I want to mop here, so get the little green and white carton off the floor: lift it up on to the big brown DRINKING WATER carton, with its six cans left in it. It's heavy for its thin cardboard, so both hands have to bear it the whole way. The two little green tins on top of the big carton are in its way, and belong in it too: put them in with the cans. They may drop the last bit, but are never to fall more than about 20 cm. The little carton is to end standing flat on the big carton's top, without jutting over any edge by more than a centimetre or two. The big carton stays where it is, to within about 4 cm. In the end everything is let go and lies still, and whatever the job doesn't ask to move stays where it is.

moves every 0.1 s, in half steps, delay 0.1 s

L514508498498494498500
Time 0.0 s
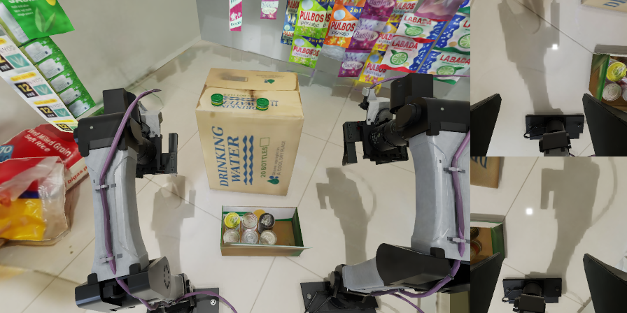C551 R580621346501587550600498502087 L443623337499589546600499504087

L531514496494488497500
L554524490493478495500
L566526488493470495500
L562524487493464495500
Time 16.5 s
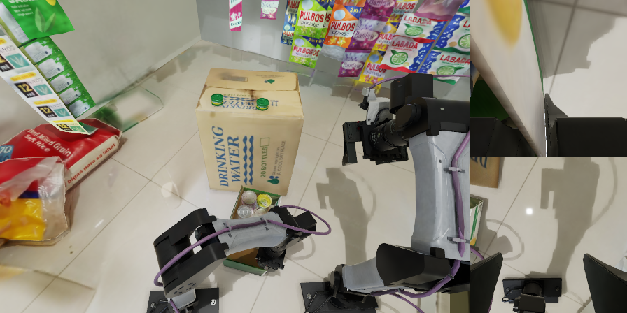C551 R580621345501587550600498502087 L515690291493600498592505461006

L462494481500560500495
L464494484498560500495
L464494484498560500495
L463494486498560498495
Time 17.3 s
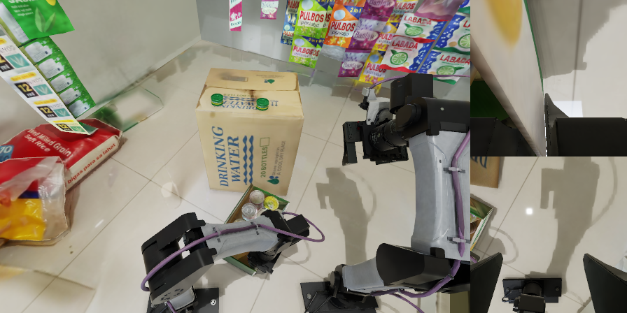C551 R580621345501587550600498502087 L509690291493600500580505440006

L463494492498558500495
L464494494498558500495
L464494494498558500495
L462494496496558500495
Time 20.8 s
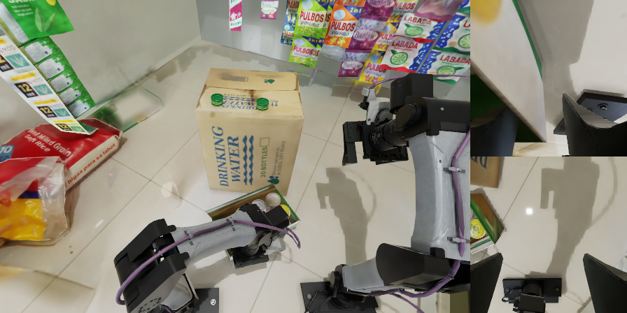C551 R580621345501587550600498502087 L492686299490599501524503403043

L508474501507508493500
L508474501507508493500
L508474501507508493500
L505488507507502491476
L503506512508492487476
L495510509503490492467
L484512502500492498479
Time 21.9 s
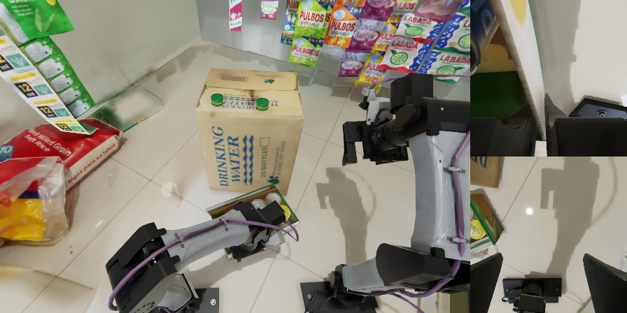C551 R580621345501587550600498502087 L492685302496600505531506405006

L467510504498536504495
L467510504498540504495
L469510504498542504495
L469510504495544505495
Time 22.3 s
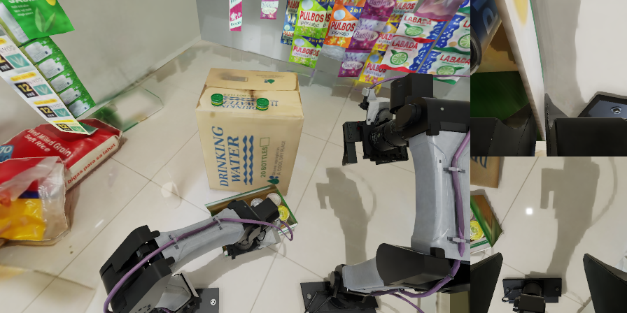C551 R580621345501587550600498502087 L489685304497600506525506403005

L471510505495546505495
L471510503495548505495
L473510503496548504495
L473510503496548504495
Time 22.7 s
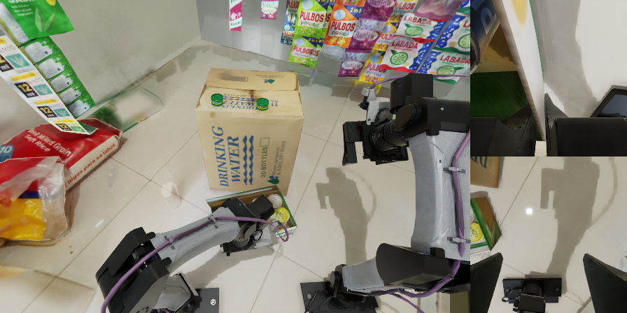C551 R580621345501587550600498502087 L486685307497600506515507401006

L475510503496550504495
L477510503495550505495
L477510503495550505495
L479510506495550505495
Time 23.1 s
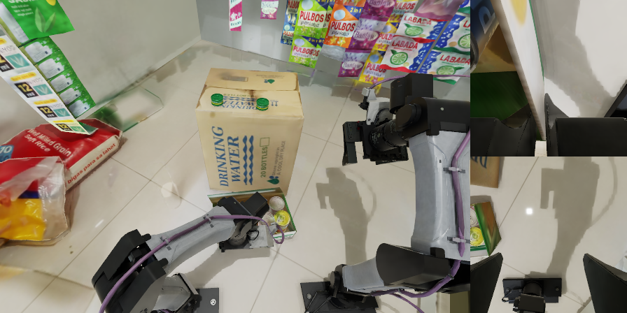C551 R580621345501587550600498502087 L484685309498600507503507400006

L479510506496550504495
L481510506496550504495
L493510495496542504514
L504510486495532505511
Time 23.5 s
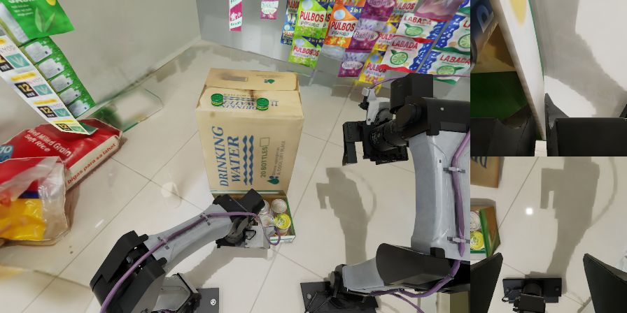C551 R580621345501587550600498502087 L482684312499600507491507401007

L504508482496512504529
L498504486496488504521
L493482489496480504518
L495458491496480502507
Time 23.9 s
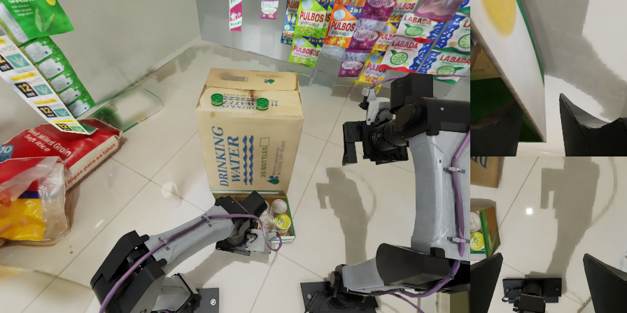C551 R580621345501587550600498502087 L483684311498600506484505401038

L502462498500486498500
L508480503502490496500
L502492498502494498500
L500494498
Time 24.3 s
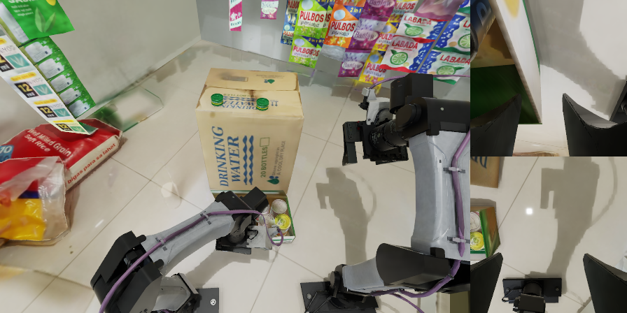C551 R580621345501587550600498502087 L483680310497600505490504401043

L500494498
L500494500
L500494500
L500494500
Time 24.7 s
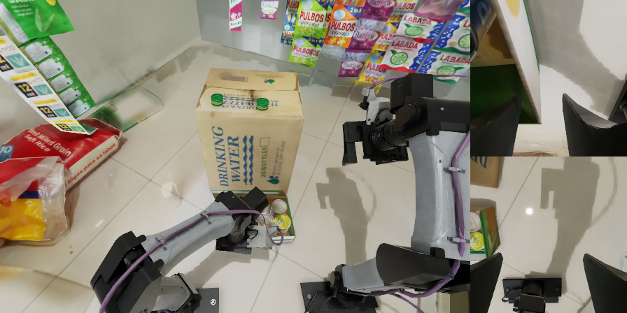C551 R580621345501587550600498502087 L483680310497600505491504400043

L500494500
L500494500
L500494500
L500494500
L500496500
hold
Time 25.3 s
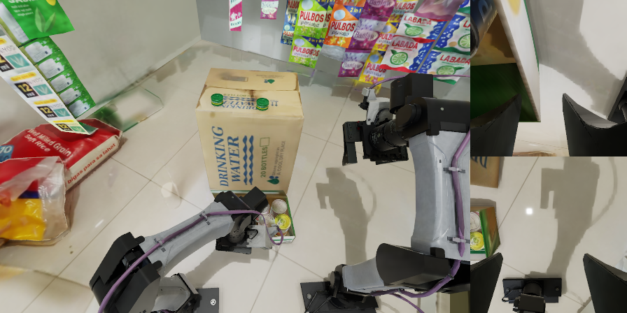C551 R580621345501587550600498502087 L483680310497600505492505400043

hold
hold
L500484502500496500500
L502466502500492500500
L505442507502484498500
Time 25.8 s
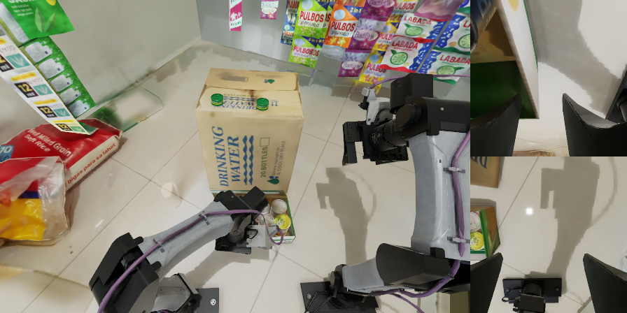C551 R580621345501587550600498502087 L483678310496600504493504400043

L505428511502478496500
L505428513505476495500
L503430525509472489506
L498430534512468485506
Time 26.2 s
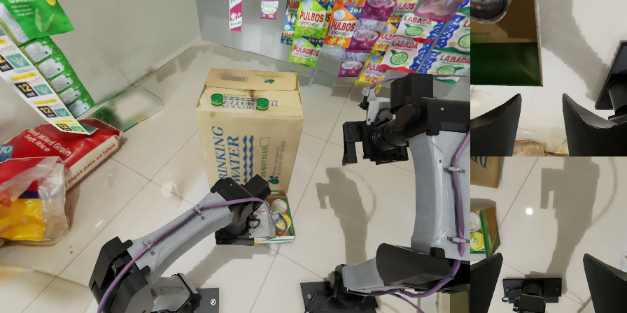C551 R580621345501587550600498502087 L484666311498600505502506400044

L496444532510470485500
L494444536512470481500
L494442538515468480500
L497456528510476483500
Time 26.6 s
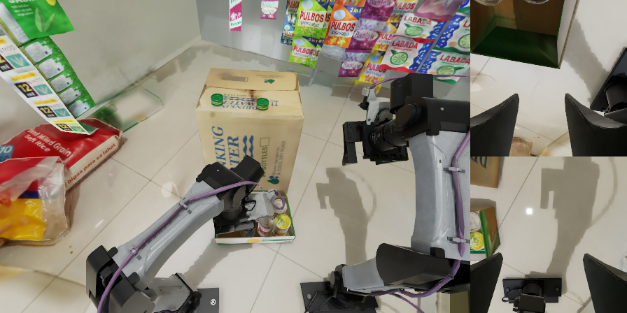C551 R580621345501587550600498502087 L483655317504599514519513403048

L498452530510476481500
L496446534511472477500
L498458530508478481500
R488492503504498500500 L498456530509476479505
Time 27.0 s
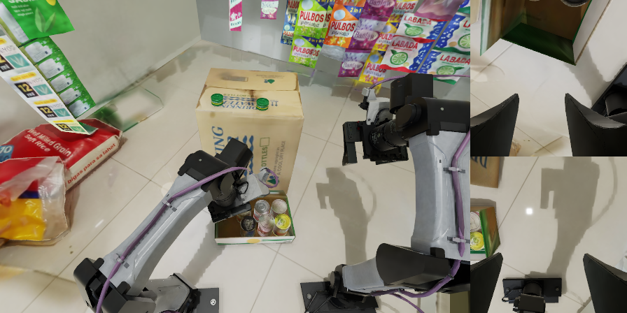C551 R580621345501587550600498502087 L482645323512596525536519409048

R475486503506494501500 L498450534511474477505
R477486503506494501500 L500460530508478481500
R461470507514492504495 L500460530508478481500
R442456511520490504495 L502458534508476481500
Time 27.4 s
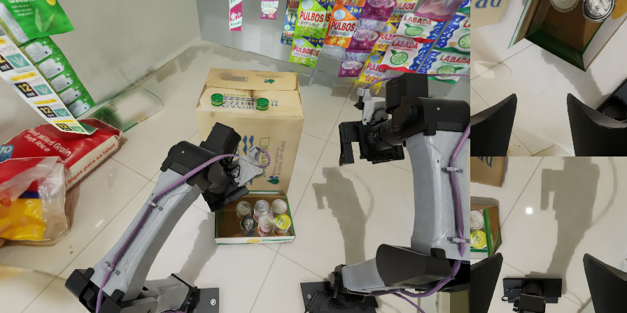C551 R577621346499587550600498505086 L481637327517593533547521415053

R440452511522490505500 L502460534508476481500
R438446511523492507495 L502464534506476481500
R435442508525490507500 L501468538504476480500
R430438510527490507500 L503464543506476481500
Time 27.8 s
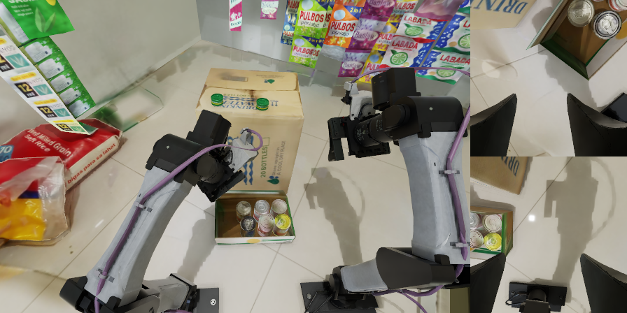C551 R567616348492583556599499515079 L480629332521588543560523423053

R430438510527490507500 L503462543508476481505
R430438510527492507500 L503462545509476479505
R434440510525492507500 L503462547509476479500
R434442510523492507492 L502460549509476479500
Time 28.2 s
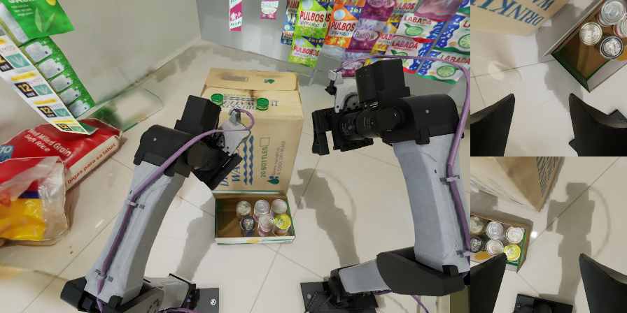C551 R554608350483575564597500525078 L479621337523582552571522433057

R434444516523492507492 L502460549511476479500
R433450518521492507495 L502462549511476479500
R433454520521492507495 L500460548509474479500
R433452524521492509495 L500460550509472479500
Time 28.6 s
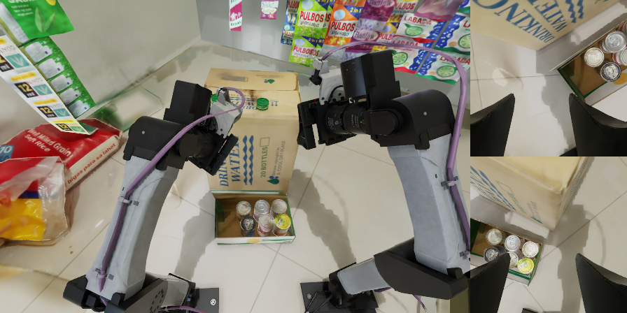C551 R541600351474566570594500535069 L479612343524575561581519445057

R435452524521492509500 L498464550509474479500
R439462539519494506500 L496460554511472479506
R443470554517494506500 L493452558513468477506
R458480551511496505500 L494462554510472481500
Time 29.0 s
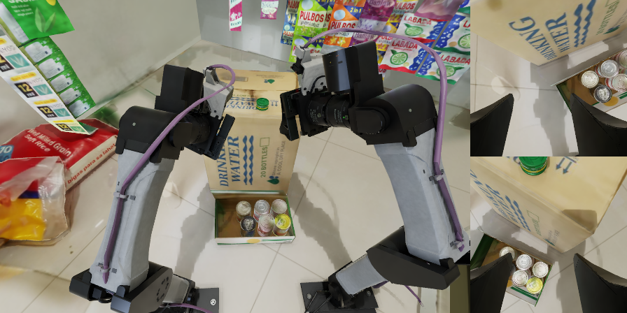C551 R529593356466557575591499542066 L479603348525567570589512457061

R463488556510496503500 L493464562510472481500
R463486560510494503500 L492462571512470481500
R468484553509492505500 L494468570510474483500
R475488539508494503500 L496486570507482489500
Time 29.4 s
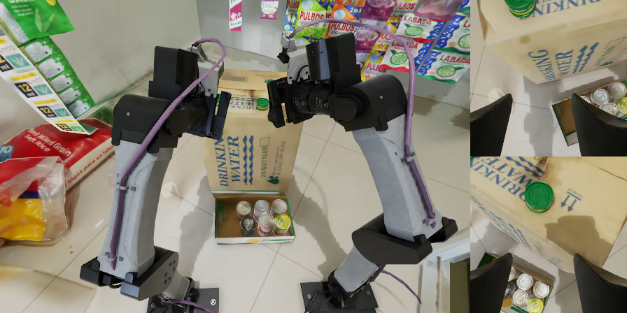C551 R523593366464554577590499543066 L480594356523558578595505469063

R481488524508494503500 L500498570505488493500
R486484518507494505500 L502506569504492496500
R488484515505496505500 L503510563
R488488515506496503500 L500510552502496500500
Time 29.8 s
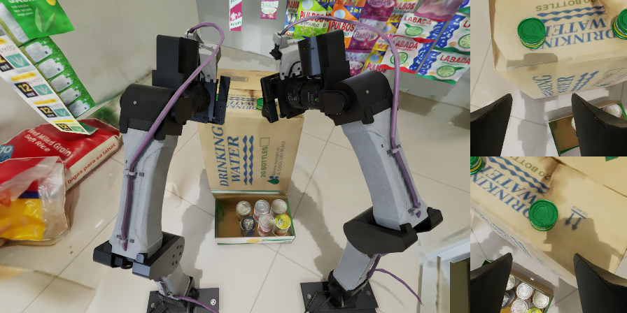C551 R520592370462552577589498545066 L481591364522553582596501473063

R492494513 L497510542
R495494507 L498510538
R495494505 L500510538500498500500
R495494505 L499514540
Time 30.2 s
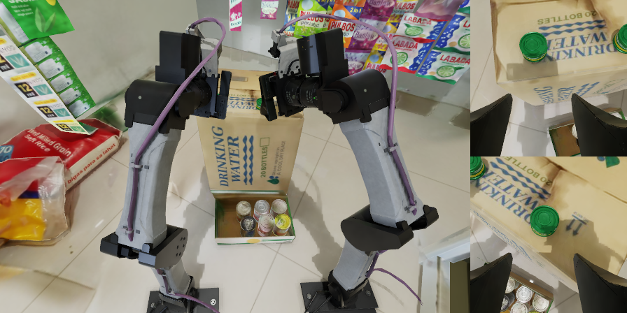C551 R520592371461551577589498546066 L481590368522551583597501474063

R495494505 L499518540500500502500
R495494505 L501520540
R495494505 L502520534
R495494505 L500526530
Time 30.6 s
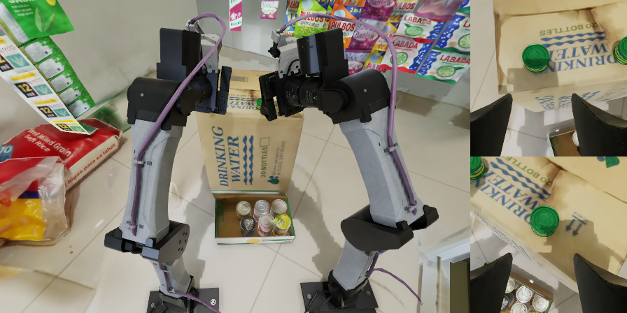C551 R520592371461551577589498546066 L481589370522549584597501475063

R495494505 L499526528
R495494505 L497520524
R495494505 L497520522
R495494505 L497518522
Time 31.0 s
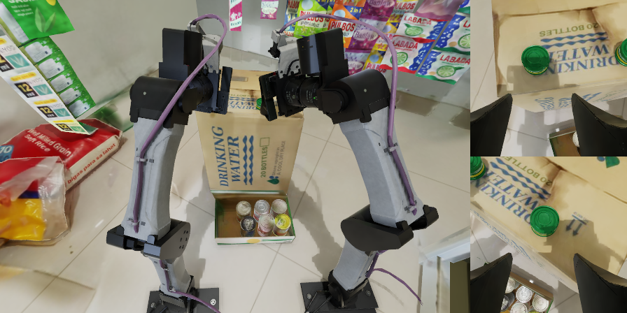C551 R519592371461551577589498546066 L482590371522550584597501474063

R495494505 L497520522
R495494505 L497518522
R497494506 L497520522
R498494504 L497520522
R498492504 L497520522
R498494504 L497520522
R498494502 L497520522
R498494502 L497520522
R498494502 L497520522
R498494502 L497520522
R498494502 L497520522
R498494502 L497520522
R495504511 L498528534
R489512521500500502500 L501536546
R486534531494500497494 L501552561492500503500
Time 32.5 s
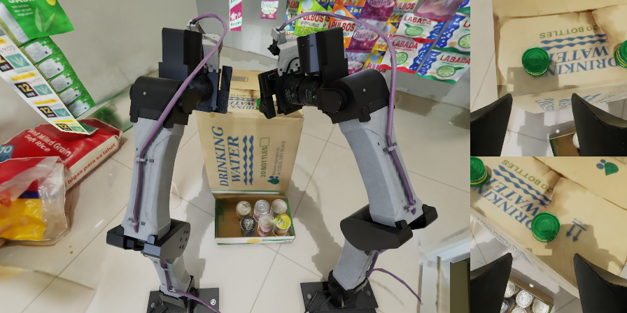C551 R519591372460548578588498547066 L482589372522548585597501475063

R485550541491500495494 L502570569487500505500
R482558548489500495494 L505578579485500504494
R482560548489500495500 L507580579485502504495
R487548543490500497500 L506574571487502505495
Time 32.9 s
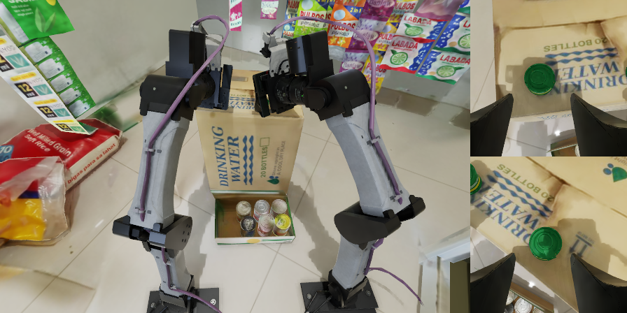C551 R515596379460551576588498547059 L482594380521550584597501476059

R490540535492500497500 L505558563492502503500
R495538526493502495466 L503540543494502503466
R498538518491502495466 L500536532494502503467
R504538515491504493481 L499536528494502503482
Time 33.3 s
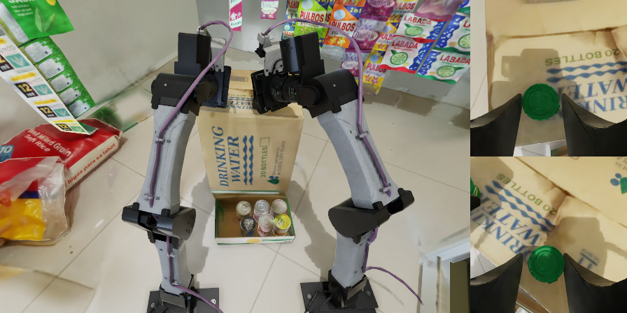C551 R513597382458550576587500549038 L483599386521551583597500476037

R505536513491504493491 L499536524494502503491
R507536511491504493491 L499536524494502503491
R507536511491504493491 L497538524492502503491
R507524509495504495490 L498526520496502504490
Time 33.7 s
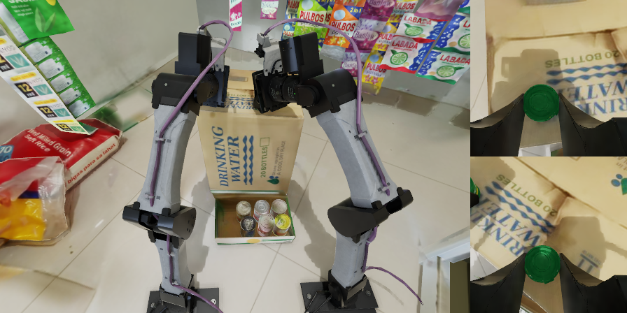C551 R513598383458550576587500549034 L483598386521551584597500476033

R509512505498504496490 L496514518500502502490
R512492499504504500490 L495492511506502501490
R515470496510504503490 L493472505514502500490
R518462488512504503490 L494464501516502498490
R520450482513504506490 L491464493514502500490
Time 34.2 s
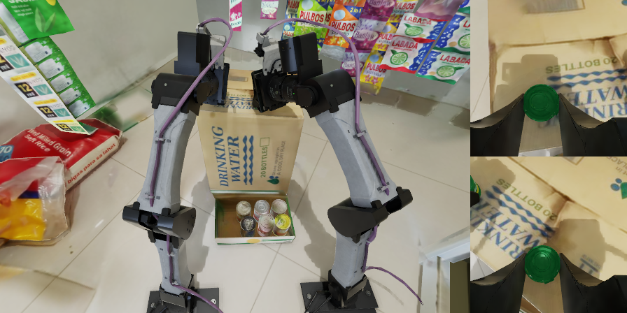C551 R512597384457548577587500549034 L483596388521547586597500476033

R522456481512504503490 L491478493508502501490
R522464482508504503490 L494494501
R520472486506504501490 L495502507
R518476488506504501490 L495502507
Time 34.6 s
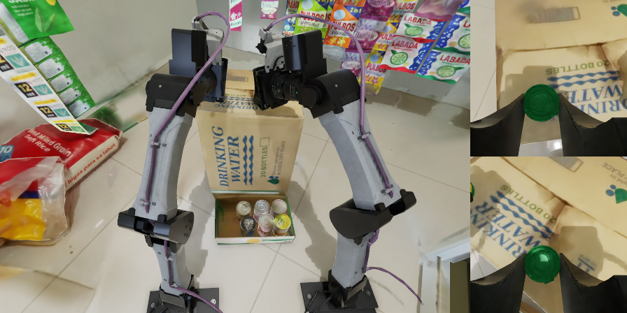C551 R512594383457545578587500549034 L483592386522543588597500476033

R518478488506504501490 L495502507
R518480488504504500490 L495502507
R518482488504504500490 L495502507
R518482488504504500490 L495502507
R518482488504504500490 L495502507
R518482488504504500490 L495502507
R518482488504504500490 L495502507
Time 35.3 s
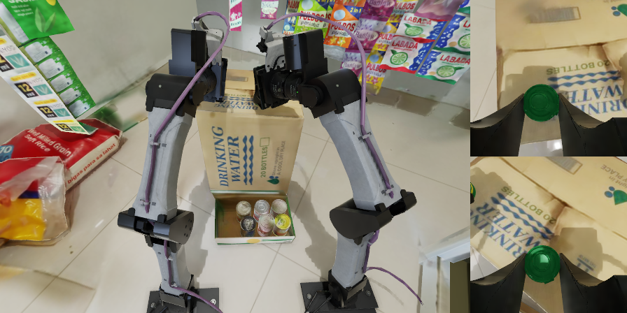C551 R512593383457545578587499549034 L483592386522543588597501476033

R515484490 L497502506
R513488493 L497502506
R508498499 L497504506
R506502501 L497502506
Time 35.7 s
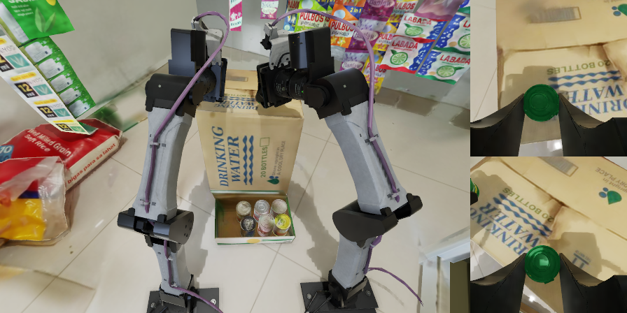C551 R514591381457543579588499548034 L483592386522543588597501476033

R504504500 L497504506
R504504500 L497504506
R504504500 L497504506
R504504500 L497504506
R504502500 L497504506
R504502500 L497504506
L497504506
R504502500 L497504506
R504502500 L497504506
L497504506
L497504506
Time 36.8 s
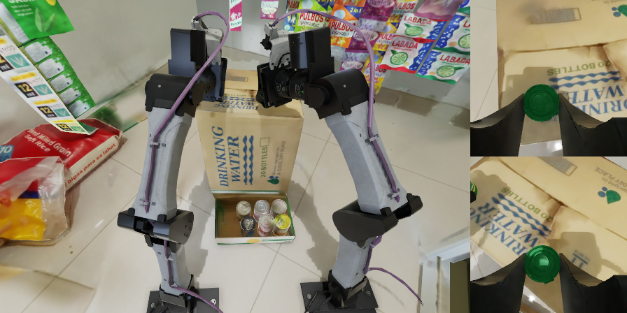C551 R514591381457543580588499548034 L483592386522543588597501476033

R508502485496502498490 L491506489496502502490
R514502469494502497490 L485506474494502503490
R521498444493502495490 L478506451490502503490
R525494424491500495490 L472502432489502505490
R525494424491500495490 L472500430489502505490
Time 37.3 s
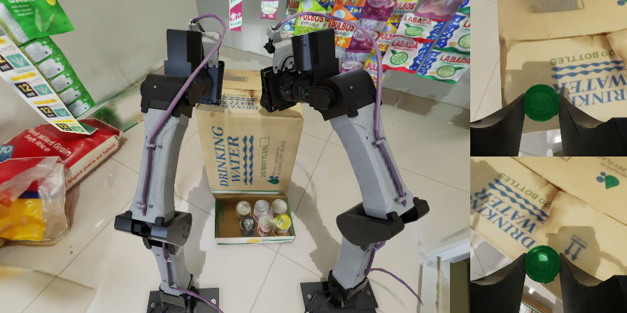C551 R518592376460547578589498546034 L480593382521547586597501475033

R521498426490500497490 L474502434489502505490
R515506423487498494490 L475510441485502504490
R514512419485498494490 L475518443483502504490
R504506446490500499490 L482512464490502503490
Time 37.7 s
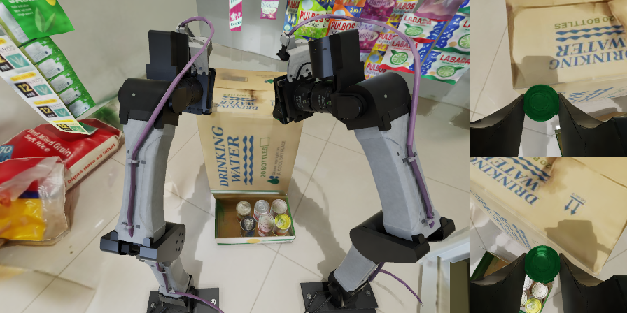C551 R524591363462554575588497547034 L475592370520553583597501476033

R492520451492498499490 L481506457494502503490
R482546448490494499490 L476512445492502503490
R476556447488492497490 L473518440487500505490
R468562460492492499490 L477524455490500503490
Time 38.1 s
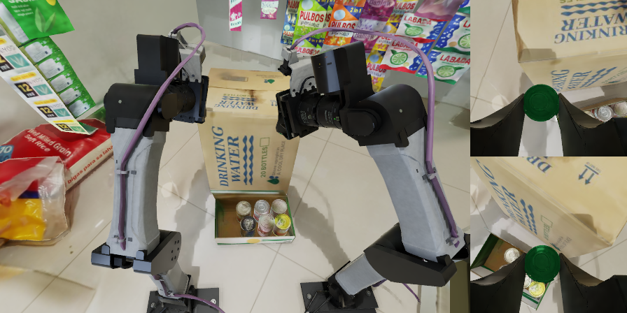C551 R524595353461558572587497549034 L472592362519556581597501476033

R457568475496492502490 L481534470492500503490
R450580482494492501490 L482544480492498503490
R463562488494494499490 L489534491494500501490
R463562488494494499490 L489532493496498502490
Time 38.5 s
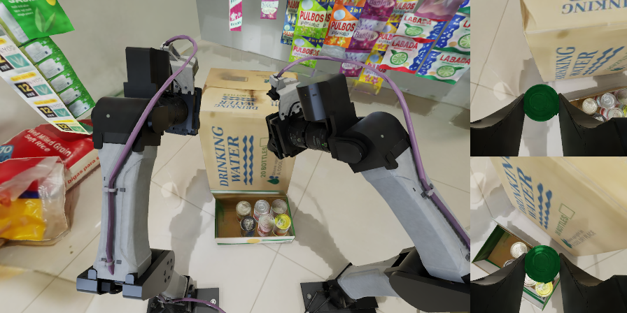C551 R519605348457558569584497554034 L468596356518559579597501478033

R457562487498492502490 L487536494
R450574480496490502490 L483544490496496502490
R464558484494494499490 L487534492
R464560484494494499490 L489536495
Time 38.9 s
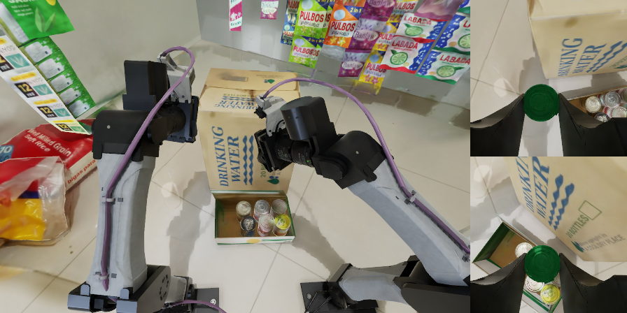C551 R513615346454558567581497558034 L466600354516559579598501480033

R457562485498494502490 L486540498498496502490
R450576480496490502490 L483550494496496502490
R464560484494494499490 L489538495
R466560484494494499490 L487538494496496502490
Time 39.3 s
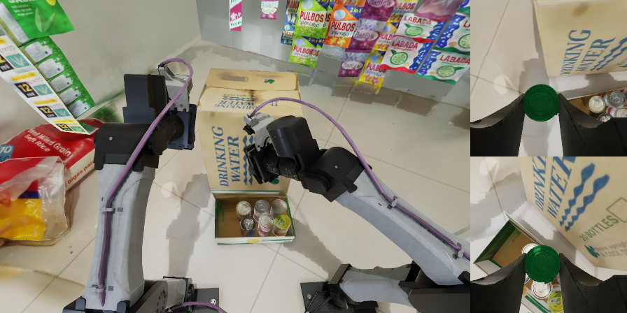C551 R506626344451559564578497563034 L464605352514559579598501482033

R457562485498492502490 L486540496
R450578478496490500490 L481548494496494502490
R464562480494492499490 L486538496
R464562482494492499490 L486540496
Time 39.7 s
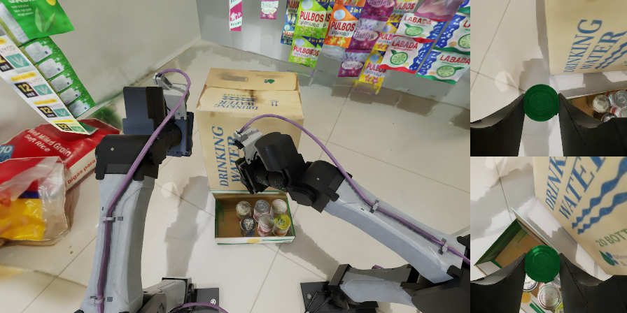C551 R501634342447558562575497566034 L462609351512559580599501484033

R458568483496492500490 L484544496496496500490
R450586476494488499490 L483550494496494502490
R464572482492492497490 L491540495
R464578484493492495490 L489540495
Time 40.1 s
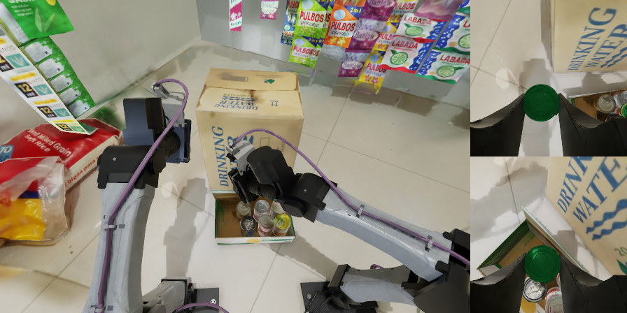C551 R495642340443556560572497570034 L460613350510559580599501486033

R456584483492492497490 L483546494496494500490
R454598478491490495490 L481552492496494500490
R464608478491492493490 L484558486496494500490
R472608481491494493490 L486564482496496500490
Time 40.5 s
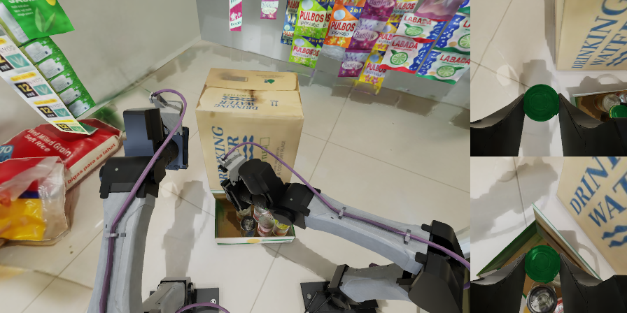C551 R490651339440556558569498573034 L458618349508558581599501490033

R482608484491496493490 L491568475
R489608487493498493490 L498568470
R493598487493498493490 L504566466
R496586485491498493490 L508564465496504502490
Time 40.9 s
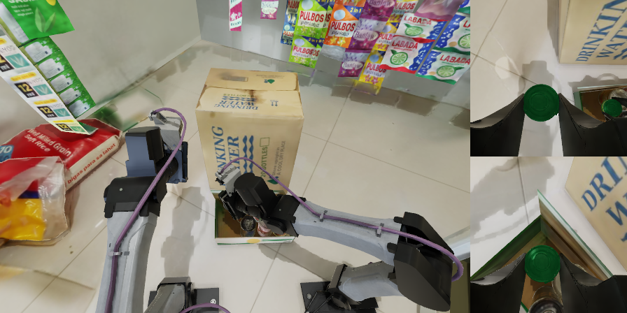C551 R487664338440556557567498574034 L456627344506558581600501491033

R495562487493498495514 L510564465496504502490
R495542487493498495514 L512564463494506501490
R495516487494498497510 L514564463494506501490
R495500487494500497500 L516562466496506502490
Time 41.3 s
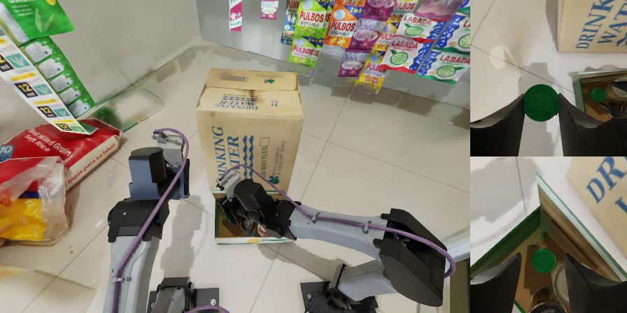C551 R488670338440557556567497574046 L457634337507558581600501491033

R516478488496508498500 L518562466496506500490
R531450492502518502500 L518564466496506502490
R546440499511528511500 L528564467494506501490
R560456501514536514500 L536564470494504501490
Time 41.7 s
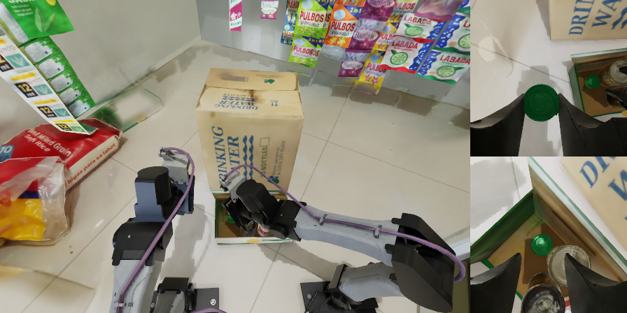C551 R493668337445559559570496571046 L461641331512557581599501485033

R569494496511538507500 L549560478494502499490
R567516496506536503500 L556556483494498499490
R561516499505534505500 L558552487494496501490
R557510499507532505500 L556556490494492503490
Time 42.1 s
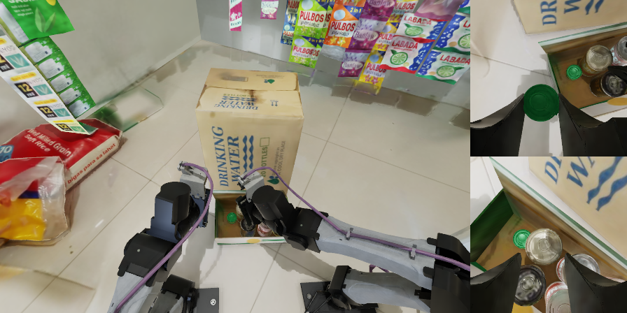C551 R504663336453552572582494557046 L472647325521557580597501474033

R557508499507532505500 L553556494496488504490
R557510499507532505500 L555560494496488504490
R538510499504524504500 L530552500495486505490
R551510498505528505495 L520562500497484506490
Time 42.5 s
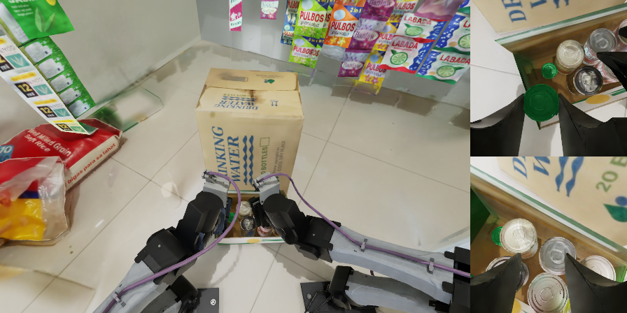C551 R514663336464547581590494544046 L485653323525557578595500470033

R565512496507534505494 L520574500500486504490
R583514494509540505495 L512594497497490506490
R591514495509544505500 L498604500495490507490
R591514495509544505500 L488594501495490509490
